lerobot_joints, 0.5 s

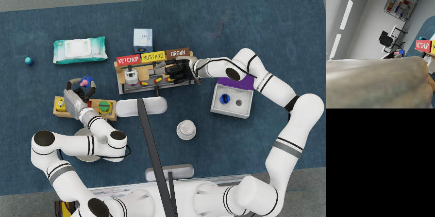R joints 63 -66 53 -81 113 48 -79, 429 5 297, 16 98 11, 44 3 -90, 41, tips -19 93 123, -34 131 145, -32 81 87, -42 81 67, -56 83 54. L joints -55 -92 -33 -114 -15 113 -7, 445 252 194, 82 -46 -35, 40 89 -22, 35, tips -3 93 122, 13 128 146, 18 80 84, 35 78 77, 50 82 63. Camera 63 27 1569, 18 -2 -98, -11 -99 0
{"right_j1.pos": 63.1, "right_j2.pos": -66.0, "right_j3.pos": 52.7, "right_j4.pos": -80.5, "right_j5.pos": 113.5, "right_j6.pos": 47.9, "right_j7.pos": -78.7, "right_grip.pos": 39, "right_thumb_x.pos": -18.9, "right_thumb_y.pos": 92.6, "right_thumb_z.pos": 123.0, "right_index_x.pos": -33.9, "right_index_y.pos": 131.5, "right_index_z.pos": 145.1, "right_middle_x.pos": -32.1, "right_middle_y.pos": 80.5, "right_middle_z.pos": 86.9, "right_ring_x.pos": -42.3, "right_ring_y.pos": 81.4, "right_ring_z.pos": 67.0, "right_little_x.pos": -56.3, "right_little_y.pos": 83.4, "right_little_z.pos": 54.4, "left_j1.pos": -54.9, "left_j2.pos": -92.0, "left_j3.pos": -33.2, "left_j4.pos": -113.9, "left_j5.pos": -15.4, "left_j6.pos": 112.8, "left_j7.pos": -6.9, "left_grip.pos": 34, "left_thumb_x.pos": -3.3, "left_thumb_y.pos": 93.1, "left_thumb_z.pos": 121.5, "left_index_x.pos": 13.0, "left_index_y.pos": 128.2, "left_index_z.pos": 145.8, "left_middle_x.pos": 18.1, "left_middle_y.pos": 80.0, "left_middle_z.pos": 84.1, "left_ring_x.pos": 35.2, "left_ring_y.pos": 78.4, "left_ring_z.pos": 77.0, "left_little_x.pos": 50.1, "left_little_y.pos": 82.2, "left_little_z.pos": 63.3}

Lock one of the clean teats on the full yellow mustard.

{"right_j1.pos": 63.1, "right_j2.pos": -66.0, "right_j3.pos": 52.7, "right_j4.pos": -80.5, "right_j5.pos": 113.5, "right_j6.pos": 47.9, "right_j7.pos": -78.7, "right_grip.pos": 45, "right_thumb_x.pos": -18.8, "right_thumb_y.pos": 93.0, "right_thumb_z.pos": 122.5, "right_index_x.pos": -34.0, "right_index_y.pos": 130.9, "right_index_z.pos": 145.0, "right_middle_x.pos": -32.1, "right_middle_y.pos": 80.5, "right_middle_z.pos": 86.9, "right_ring_x.pos": -42.3, "right_ring_y.pos": 81.4, "right_ring_z.pos": 67.0, "right_little_x.pos": -56.3, "right_little_y.pos": 83.4, "right_little_z.pos": 54.4, "left_j1.pos": -55.0, "left_j2.pos": -87.4, "left_j3.pos": -35.4, "left_j4.pos": -106.9, "left_j5.pos": -26.8, "left_j6.pos": 110.0, "left_j7.pos": 4.1, "left_grip.pos": 0, "left_thumb_x.pos": -3.3, "left_thumb_y.pos": 93.0, "left_thumb_z.pos": 121.7, "left_index_x.pos": 13.0, "left_index_y.pos": 128.3, "left_index_z.pos": 145.8, "left_middle_x.pos": 18.1, "left_middle_y.pos": 80.0, "left_middle_z.pos": 84.1, "left_ring_x.pos": 35.2, "left_ring_y.pos": 78.4, "left_ring_z.pos": 77.0, "left_little_x.pos": 50.1, "left_little_y.pos": 82.2, "left_little_z.pos": 63.3}
